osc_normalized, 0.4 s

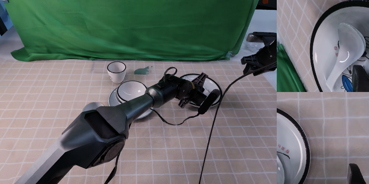R 503 -391 122, 33 0 -94, -1 -100 0, 29. L 468 -215 39, 49 -62 -62, -38 49 -78, 6. Camera 14 31 518, 68 -2 -73, 1 -100 3

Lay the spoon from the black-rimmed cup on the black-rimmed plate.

[0.000, 0.000, 0.000, 0.000, 0.000, 0.000, 0.41, 0.000, 0.001, -0.003, -0.009, 0.003, -0.012, 0.60]
